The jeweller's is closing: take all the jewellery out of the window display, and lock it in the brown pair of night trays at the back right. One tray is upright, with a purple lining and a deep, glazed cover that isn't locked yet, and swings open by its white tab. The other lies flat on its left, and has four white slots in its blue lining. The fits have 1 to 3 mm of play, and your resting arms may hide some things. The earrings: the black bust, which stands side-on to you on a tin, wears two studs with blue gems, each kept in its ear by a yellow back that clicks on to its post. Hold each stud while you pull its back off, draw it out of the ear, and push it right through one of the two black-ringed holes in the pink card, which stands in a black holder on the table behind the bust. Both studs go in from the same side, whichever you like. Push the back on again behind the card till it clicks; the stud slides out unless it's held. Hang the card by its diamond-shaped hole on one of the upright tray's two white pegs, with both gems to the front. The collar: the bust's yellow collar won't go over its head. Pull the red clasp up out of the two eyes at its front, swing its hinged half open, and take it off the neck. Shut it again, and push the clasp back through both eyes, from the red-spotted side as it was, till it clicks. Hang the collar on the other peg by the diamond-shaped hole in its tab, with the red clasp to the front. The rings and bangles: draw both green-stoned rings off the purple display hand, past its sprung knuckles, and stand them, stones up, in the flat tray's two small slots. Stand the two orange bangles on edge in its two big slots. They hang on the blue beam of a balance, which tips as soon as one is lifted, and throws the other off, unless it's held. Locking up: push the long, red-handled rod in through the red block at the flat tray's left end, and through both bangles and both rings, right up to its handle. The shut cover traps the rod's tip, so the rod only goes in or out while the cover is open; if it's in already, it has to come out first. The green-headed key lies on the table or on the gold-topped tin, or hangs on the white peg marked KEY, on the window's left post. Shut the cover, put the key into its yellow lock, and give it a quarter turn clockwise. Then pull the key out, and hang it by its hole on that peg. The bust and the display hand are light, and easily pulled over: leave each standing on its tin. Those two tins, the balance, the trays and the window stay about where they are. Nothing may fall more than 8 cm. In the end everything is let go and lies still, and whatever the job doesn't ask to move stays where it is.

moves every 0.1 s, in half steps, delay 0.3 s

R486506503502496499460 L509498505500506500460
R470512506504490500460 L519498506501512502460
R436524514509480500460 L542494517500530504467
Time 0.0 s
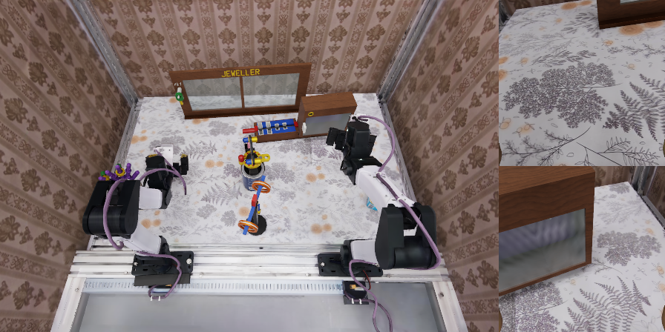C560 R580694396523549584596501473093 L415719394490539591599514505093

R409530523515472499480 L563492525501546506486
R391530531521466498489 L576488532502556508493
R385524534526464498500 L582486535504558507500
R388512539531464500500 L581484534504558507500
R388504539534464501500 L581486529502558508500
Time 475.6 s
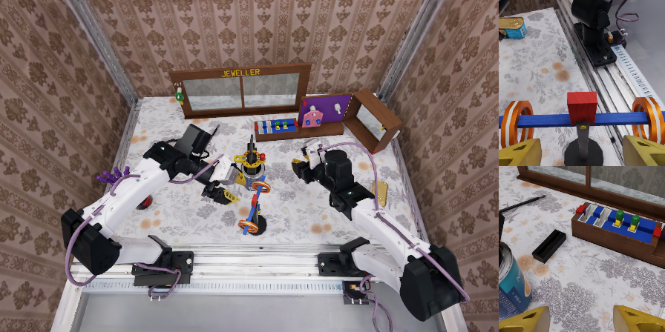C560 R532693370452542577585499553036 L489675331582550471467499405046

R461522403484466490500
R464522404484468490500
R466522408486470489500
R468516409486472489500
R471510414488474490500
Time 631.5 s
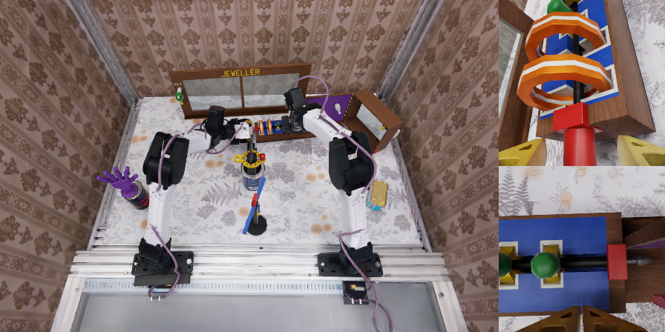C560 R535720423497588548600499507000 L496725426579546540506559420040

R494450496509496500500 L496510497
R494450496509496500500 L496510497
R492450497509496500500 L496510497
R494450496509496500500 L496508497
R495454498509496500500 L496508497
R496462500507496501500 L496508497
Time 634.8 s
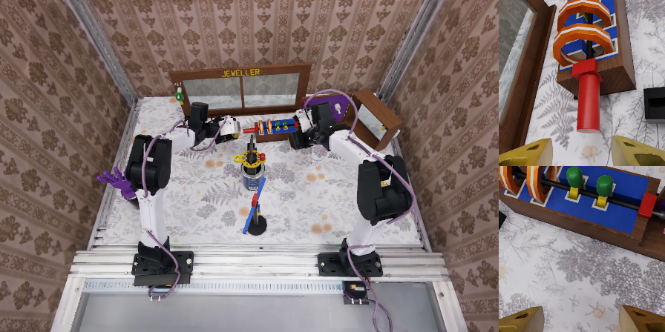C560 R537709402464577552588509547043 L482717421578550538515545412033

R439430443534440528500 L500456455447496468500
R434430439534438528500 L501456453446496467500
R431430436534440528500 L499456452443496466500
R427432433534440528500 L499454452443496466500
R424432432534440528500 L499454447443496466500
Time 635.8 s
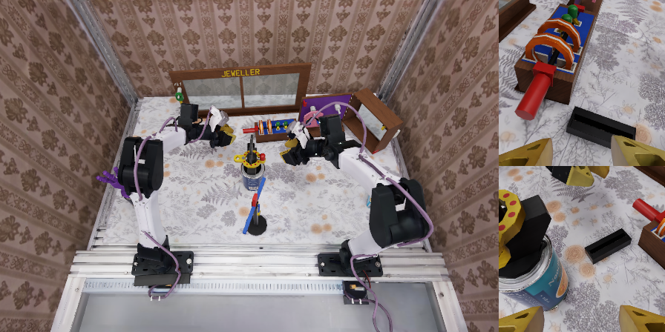C560 R520696380421552532543509590043 L478712410588542521532479408033

R471458463518470518500 L499454456453498467500
R479464475514478515500 L499452458455498467500
R484466481513484514500 L500448460456498466500
R487468482511486513500 L498446459456496466500
R488470484511488513500 L498444461459496467500
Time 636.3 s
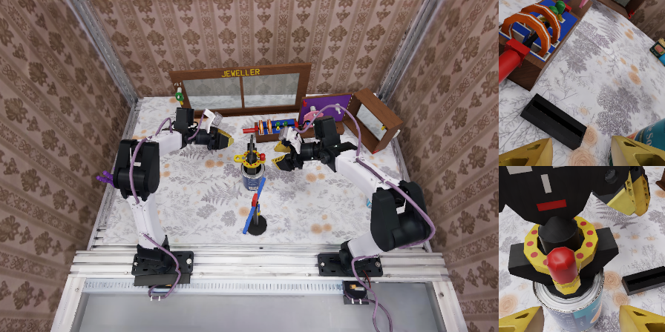C560 R512692373412544519523504597043 L477710403592535515533445423033

R488470484511488513500 L497444462462496468500
R488472484510488511500 L498444463464498468500
R488470484510488511500 L498446465467498469500
R489470483510488511500 L498448465471500472500
R489470483510488511500 L498448465473500473500
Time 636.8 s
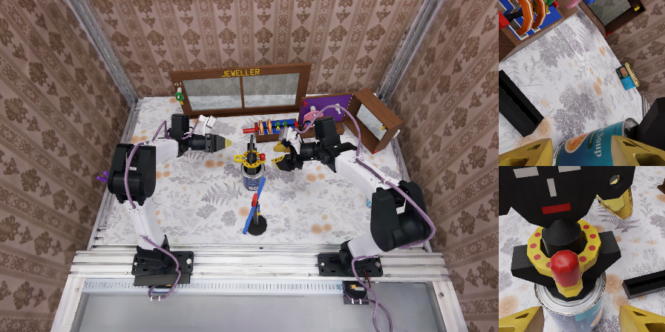C560 R512692373411543519522503597043 L475707397596525513528420447033

R489470483510488511500 L496446455468498471500
R489470483510488511500 L493444445463496469500
R489470483510488511500 L493442414456496466500
R490474485507488510500 L495436391455496462500
R492484488505492506500 L499436398466498468500
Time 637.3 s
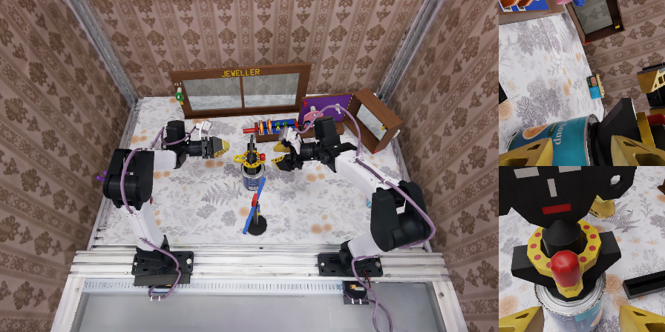C560 R512691373411542519522503598043 L474704390598515514519406472033

R495494494502496504500 L502436423481500476500
R496498497 L503442461498502483500
L506456477505502488500
L506472486508504494500
L506482486507504496500
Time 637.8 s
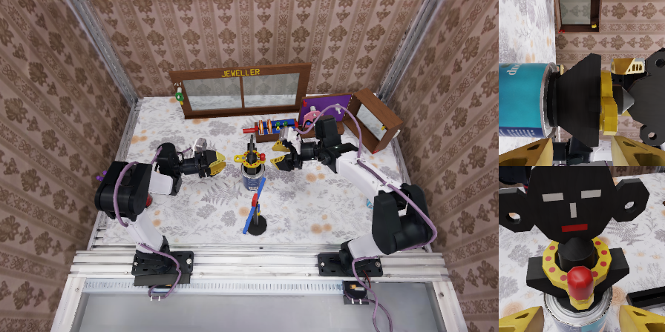C560 R510688371409538516518500598043 L472700374598504518504400503033

L506486486505504497500
L506486486508504498500
L506486486508504498500
L506488486508504498500
L506488486508504498500
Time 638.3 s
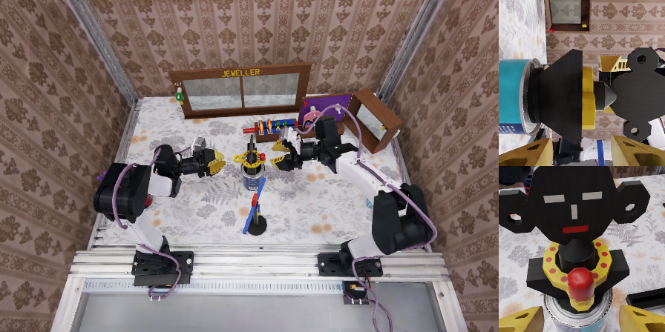C560 R510688371409538516517500598043 L472697373598501518501400504033

L506486486508504498500
L506488486508504498500
L506488486508504498500
L506488486508504498500
L506488486508504498500
L506488486508504498500
L507488488508504498500
L505488488506504499500
L505490488506502499500
L506490490506502499500
L506492490506502499500
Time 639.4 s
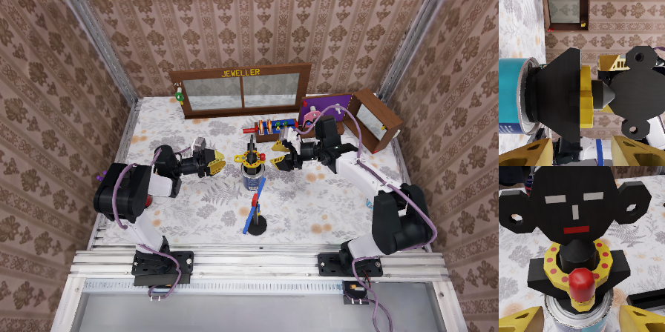C560 R510688371409537516517500599043 L472697373598501518500400503033

L506492490506504499500
L505490491506502499500
L505492491506502499500
L505492491506502499500
L505492491506502499500
L505492491506502499500
L505492491506502499500
L504492494
L502492495
L501494497
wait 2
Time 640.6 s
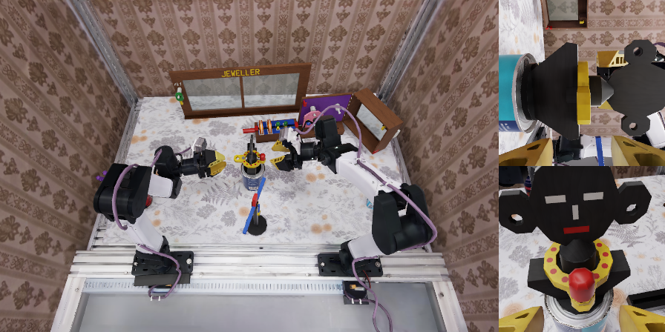C560 R510688371409537516517500599043 L473696372599500517500400501033

hold
R496502500 L506498499
R488504499 L511498499
R485506501 L516500501
R484506503 L518500505
R487508509 L518498509
R490510512 L515500513500498500500
R492514515 L512500516
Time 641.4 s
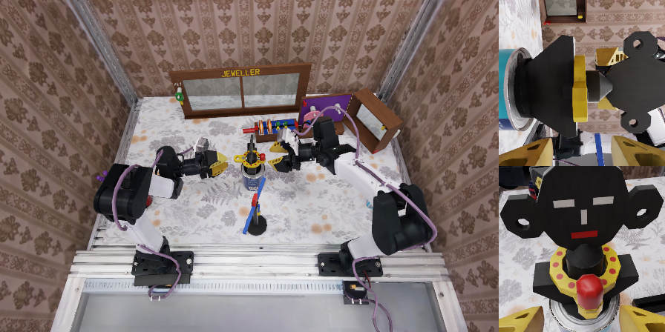C560 R508688369408536514515500599043 L475696370599500514500400500033

R493518517500506496500 L513500518
R495520516500506496500 L510500520
R499522516498506496500 L505500520
R502522517497506495500 L502500521
R502522517497506495500 L502500521
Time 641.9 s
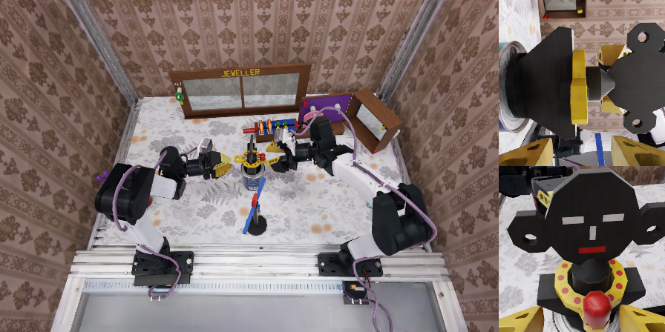C560 R505687369407535513514499599043 L478696369599500513500400500033

R502522517497506495500 L502500521
R502522517497506495500 L501500520
R502522517497506495500 L501502520
R502522517497506495500 L503502519
R502522517497506495500 L503502519
R503518514497506495500 L503502519
R503510510 L503502519
R503502505 L503502519
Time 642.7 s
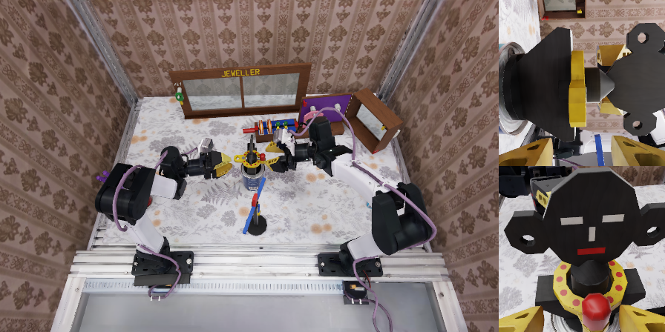C560 R505688370408536514515500599043 L478695369599500513500400500033

L502504517
L501508511
L501510506
L499508503
L498506501
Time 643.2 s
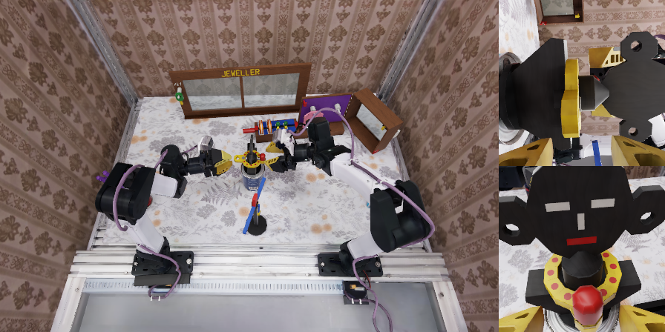C560 R505689371408537515516500599043 L479695371599499515499400499033

L500506500
L500506500
L500506500
L500506500
L500506500
L500506500
L500506500
L500504500
hold
R496500502 L503502501
R492502502 L505502502
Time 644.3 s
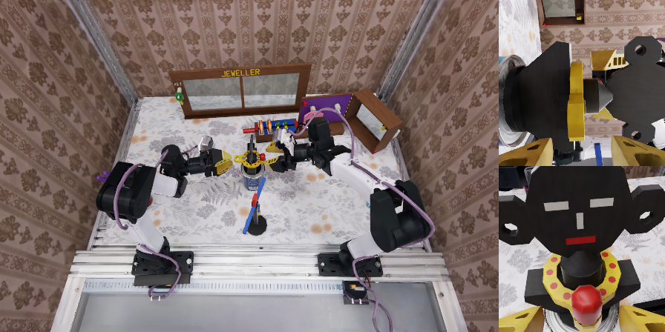C560 R505689371408537516517500599043 L479695372599500515500400500033

R487504504 L513502503
R482506504 L518500505
R481502503 L515500504
R480500505 L513500505
R480498505 L514502506
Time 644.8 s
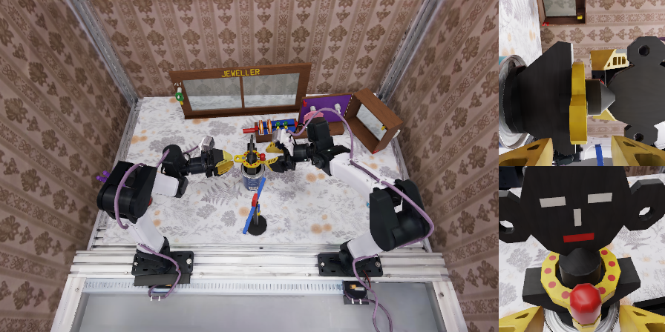C560 R505691371409538515517501599043 L480696372599500514500400500033

R478500506 L514502506
R480500505 L513500505
R483498506 L509500505
R489496505 L506500504
R491494504 L504500503
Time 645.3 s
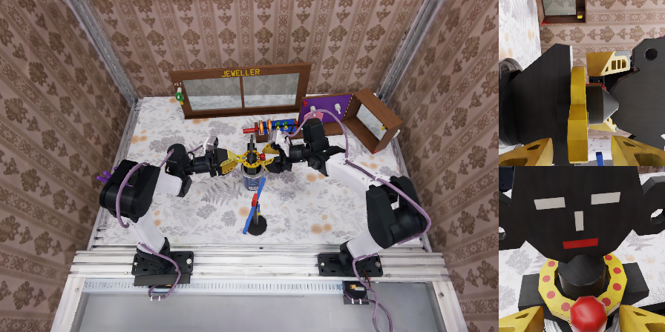C560 R502692371409538515517501599043 L483696372599500514500400500033

R493494504
R492494502
R494494501
R494494501
R494494501
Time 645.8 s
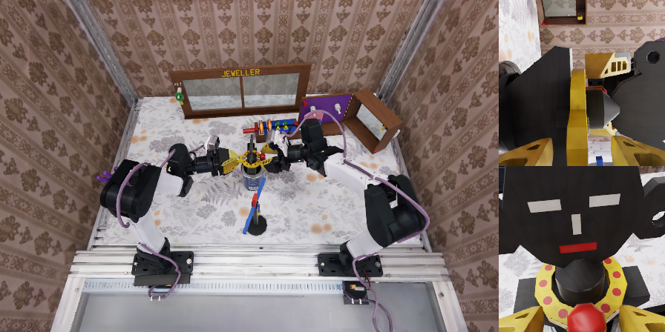C560 R501692372409538516517501598043 L484696372599500515500400500033

R494494501
R494494501
R494494501
R496496502
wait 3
R498500501500500500460 L500500500500500500468
R498500501500500500460 L500500500500500500468
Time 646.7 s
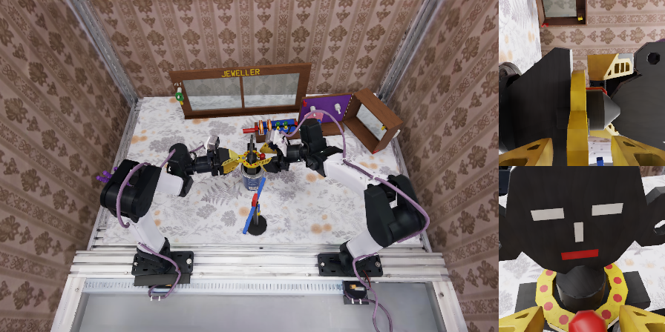C560 R500692372409537516517500599043 L484696372599500515500400500033

R498498501500500500478 L500500500500500500488
R500500500500500500482 L500500500500500500492
R498500501500500500482 L500500500500500500492
R498500501500500500482 L500500500500500500492
hold
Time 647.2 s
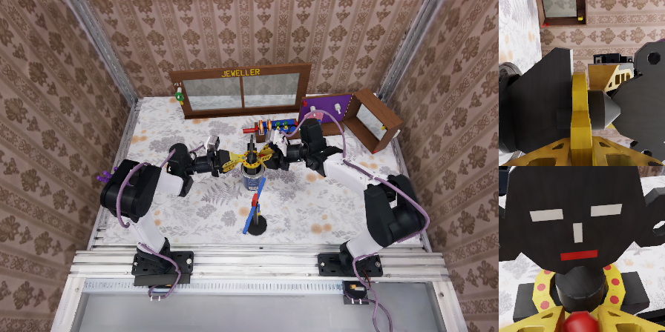C560 R500692372409537516517500599018 L484696373599500515500400500010

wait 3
R498496501503498501490 L500502500
R498494501
R496486502506498504490 L499508498496500502492
R496478502507496505490 L499512498494500501492
R495472503510496506490 L499516498492500502492
R493464504513494509490 L499520498488500503492
R491456504516494510490 L498524496487500504492
R491448504519492511490 L498528496485500505492
R489442505520492514490 L498532496483500506492
R487434504523490515490 L497536495480500505492
R488434503523492515490 L499536494480500505492
R488432503520492514490 L499534494480500505492
R491438500517492512490 L499526494485502505492
R493442499513494509490 L500520496488502503492
R493444499511494508490 L499518494490502503492
R496450495507494505490 L499512494492502502492
R496458493504496505490 L499506494496502500492
R498462492502496504490 L501504493497502499492
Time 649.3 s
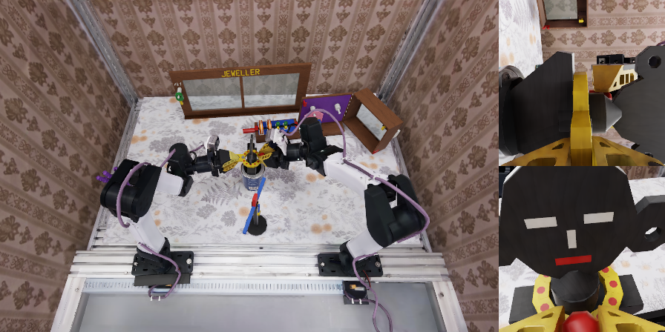C560 R500691373409537517518499598018 L484696373599500516500400500010

R500468491502496504490 L501500493
R502470490501496502490 L501498493500504500492
R500472491 L501498493
R499474489 L501498493
R501476488 L501498493
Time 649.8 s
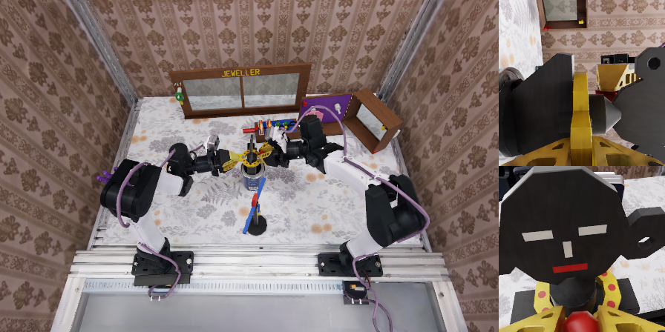C560 R500689373409538517518500598018 L484696373599500517500400500010

R501476488 L501498493
R502476490 L501498493
R502476490 L500498496
R501476488 L500498496
R501476488 L500498496
R501476488 L500498496
R502476490 L500498496
R502476490 L500498496
R500476491 L500498496
R500476491 L500498496
R500476491 L500498496
R500478491 L500498496
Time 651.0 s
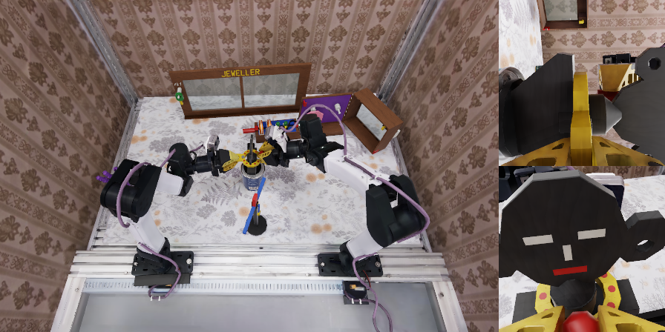C560 R500689373409539516518501598018 L484696373599501517500400500010

R500478491 L500498496
R500478491
R500478491
R500478491504498503490
R500478491504498505490
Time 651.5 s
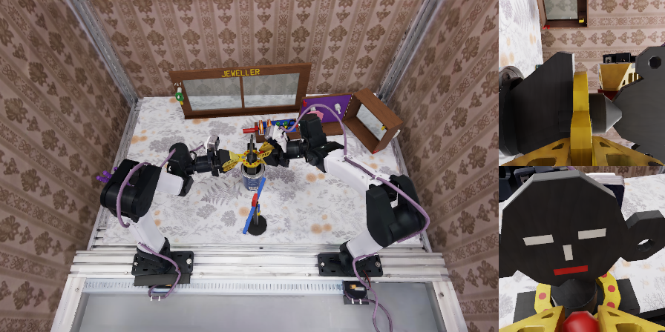C560 R500689373409539516518502598018 L484696373599501516501400500010

R500478491504498505490
R500480491504496503490
R499482494
R499484494
R500488491
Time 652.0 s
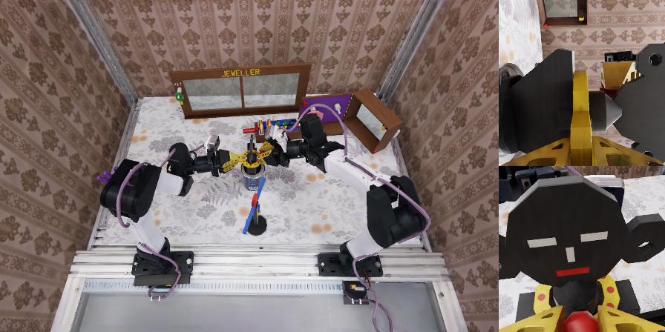C560 R500688373409539516518501598018 L484696373599501515501400500010

R502492490
R502492490
R502492490
R502492490
R502492490
R502492490
R501492493
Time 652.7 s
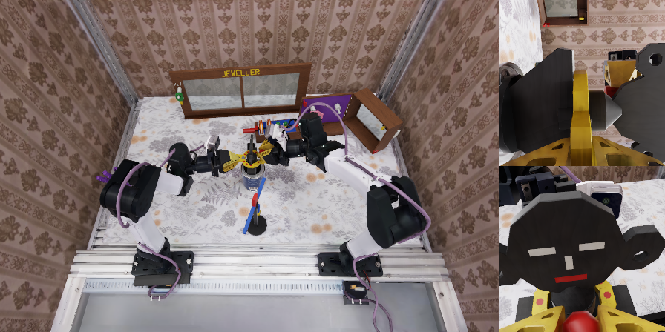C560 R500687373409538517518500598018 L484696373599501515501400501010

R500494496
R501496497
hold
hold
hold
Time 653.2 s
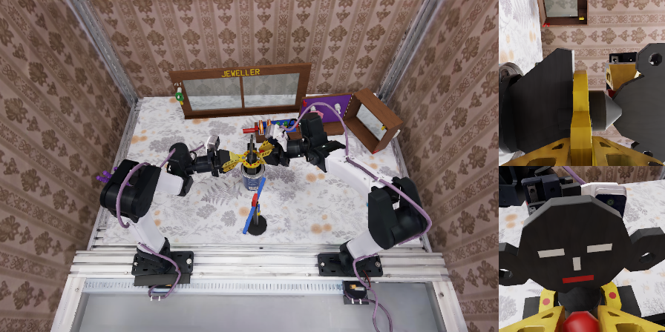C560 R500686372409538515517501599018 L484696373599501515501400501010

R504496498502500504490 L497500504
R506494499500498504490 L498500505
R508492498 L497498508502504499491
R507496496498496505490 L498498510502508499492
R508498498 L499496512502514499491
R507500501 L502498513500516500491
R506500504 L500506513496516502491
R506504504 L497512513495516503492
R507504505 L497514513495514503492
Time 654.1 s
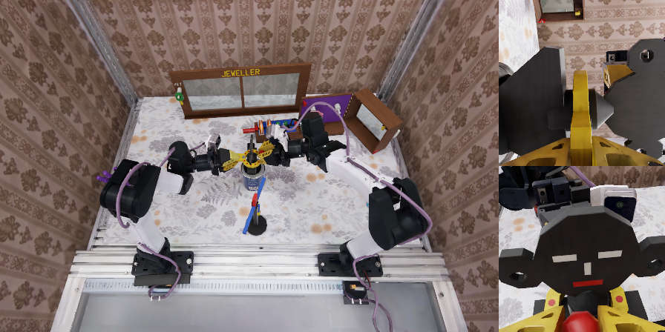C560 R500684371407535512514502599018 L485694373599500511500400498010

R507506505 L497514513495512503492
R508506507 L496514511496508502492
R508506507 L496514511496504502492
R508506507 L496516511
R508506507 L496516511
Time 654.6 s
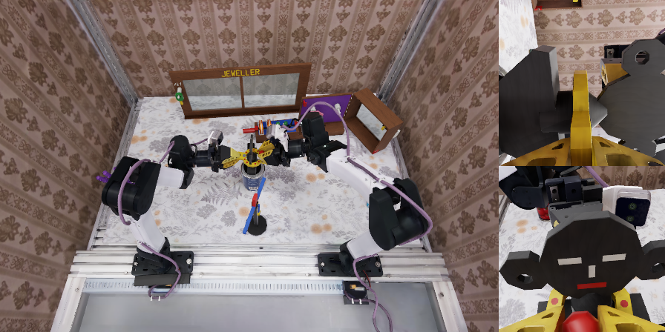C560 R500684370407534511513502599018 L485693373600500503500400498010

R508506507 L496516511
R505506506 L496516511
R504506505 L496516511
R502506504 L496516511
R502506504 L496514511
R501506502 L495510509
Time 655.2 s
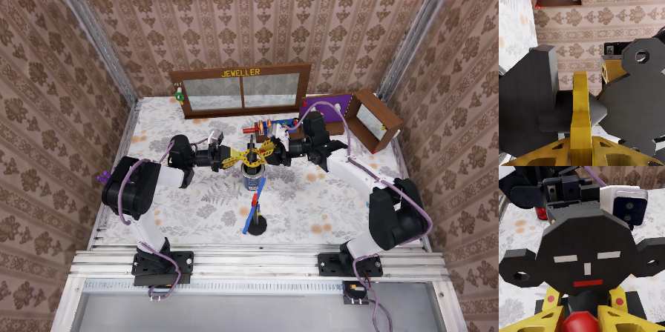C560 R501684371407534512513502599018 L485693373600500503500400498010

R501506502 L497504504
R501506502
R501506502
R501506502
R501506502
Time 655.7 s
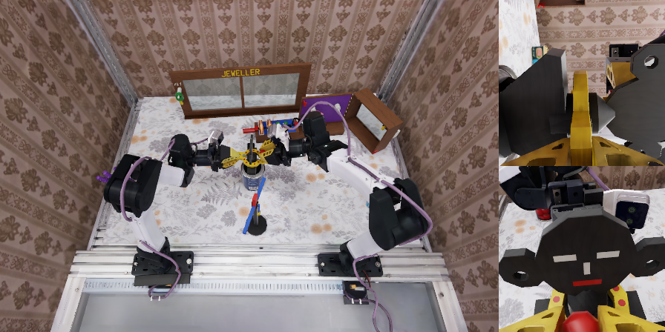C560 R501684371407534512513502599018 L485694374600501502501400500010

R501506502
R501506502
R501506502
R501506502
R501506502
R501506502
R501506502
R501506502
R500506500
R500504500
R500504500
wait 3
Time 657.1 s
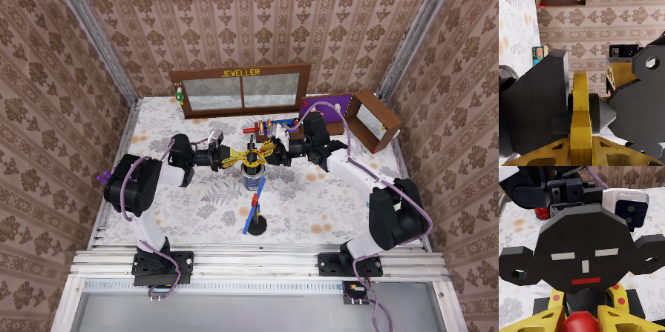C560 R501684371407535512514502599018 L485695374600501502501400500010

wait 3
R497502499
R496506500501500497490
R495508498500502496490
R495510498502502495490
R495512498501502493490
R494512496501500493490
R493512495501500493490
R492512493499500494490
R492512493499500494490
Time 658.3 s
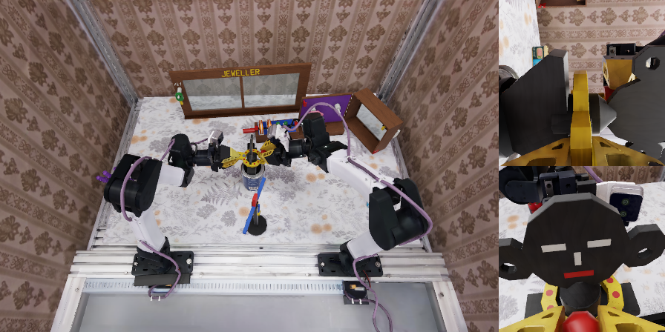C560 R501686372408537515517501599018 L485695374600501502501400500010

R493510490
R496510491
R496508491
R496506491
R496506491
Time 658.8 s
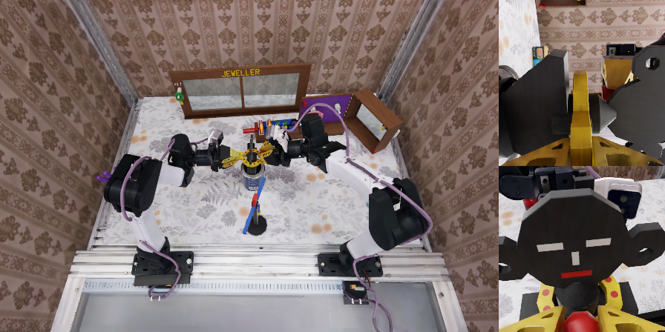C560 R501687372409539517518499598018 L485695374600501502501400500010

R496506491
R496506491
R496506491
R496506491
R498504492
R498504492
R497502495
R497500495
R497500495
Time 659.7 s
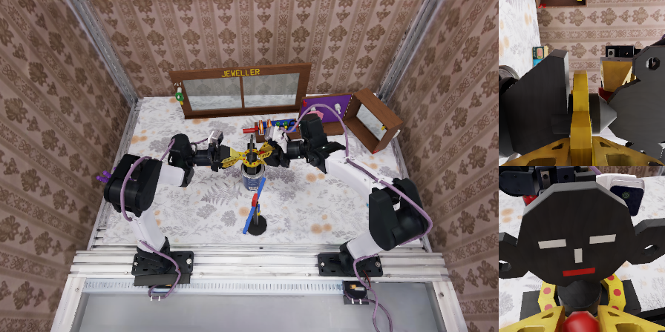C560 R501687372410540517518499598018 L485695374600501502501400500010

R497500495
R497500495
R497500495
R497500495
R498500496
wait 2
R500498500
R501496502
R501496506501502502490
R501494511503504501490
R499494516504508500490
R500496522507510496490
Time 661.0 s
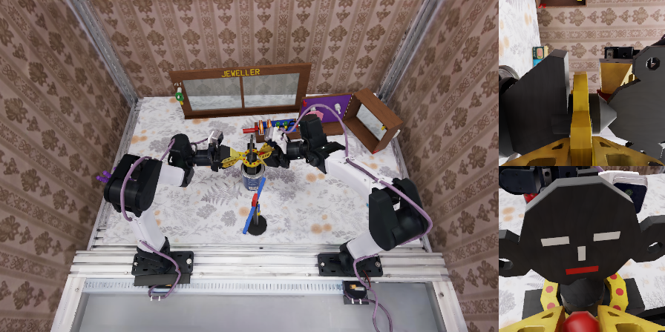C560 R500688371410541516518500598018 L485695374600501502501400500010

R499496525509512496490
R499496530511516495490
R499494530509516496490
R501492529510514497490
R502490528509512500490
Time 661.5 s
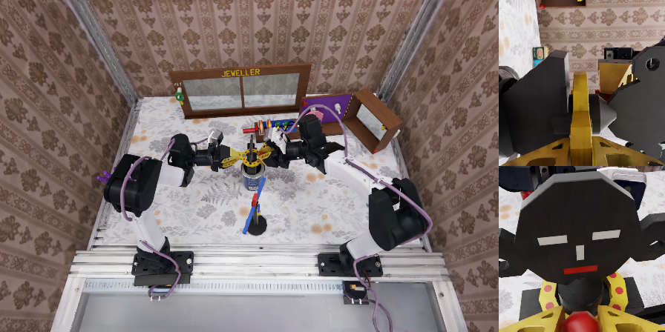C560 R500689372411542518519498598018 L485695375600501502501400500010

R500500500500500500490
hold
hold
hold
R503500501
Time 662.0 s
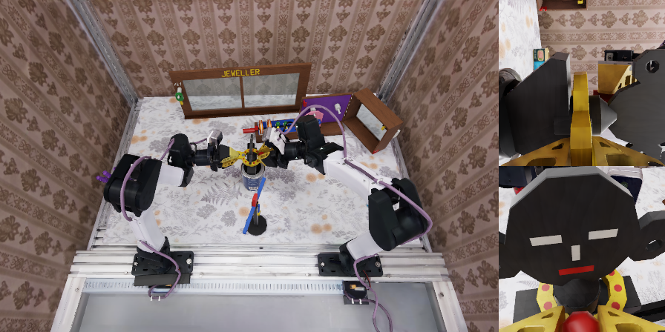C560 R500689372412543520521497598018 L484695375600501503501400501010

R504498503498500501490
R505494502498500505490
R505488502499498507490
R505482502498496510490
R504476500498494514490
R507476505500496513490
R507476510502498513490
R506480513503500510490
R507480514504502509490
R505482515504502507490
R504482513504502507490
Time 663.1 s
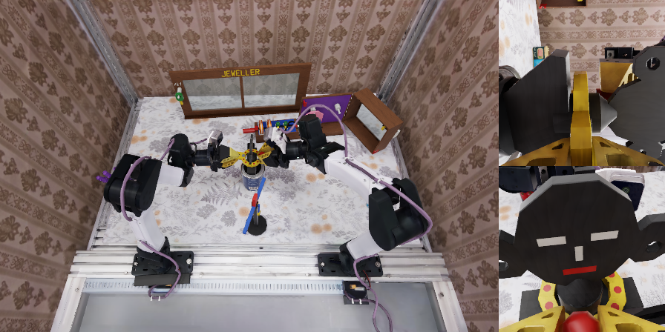C560 R500688372411541518519499598018 L484695375600501502501400500010

R505482515504502507490
R504482513504502507490
R504482513504502507490
R505482515504502507490
R504482513504502507490
R504482513504502507490
R504482513504502507490
R504482513504502507490
R504482513504502507490
R504484513505502506490
R503488510504502505490
R500492504
R499496498
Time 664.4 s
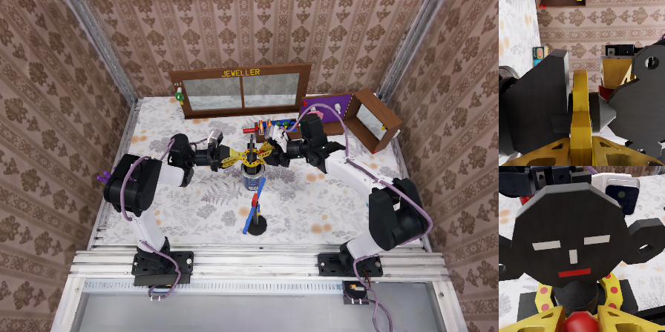C560 R501687373410539519520499598018 L485695375600501502501400500010

hold
hold
R498498492499496503490
R497498488497494504490
R497498490497494504490
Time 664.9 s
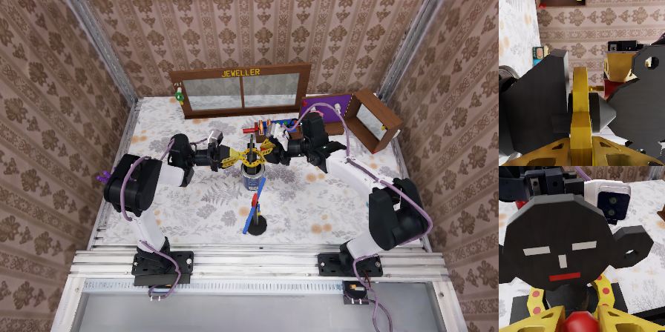C560 R501686374410538520521498598018 L485695374600501502501400500010

R498500492496496502490
R499500494
R499500494
R499500494
R499500494
R499500494
